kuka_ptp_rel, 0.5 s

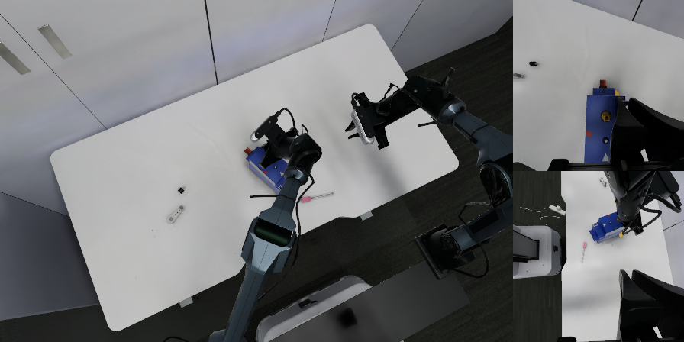R joints -2 100 -66 34 56 -110, 352 -210 267, 12 45 -88, 99 -2 12, 16. L joints -48 153 -126 35 62 -86, 448 -23 125, 46 20 -87, 40 -92 0, 14. Camera 132 192 1229, 23 -13 -96, -43 -90 2

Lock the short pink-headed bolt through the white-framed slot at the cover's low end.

R: GRIP(16.6)
L: PTP_REL {A1 -0.18, A2 0.53, A3 -1.07, A4 0.04, A5 0.96, A6 0.35}
L: GRIP(24.7)
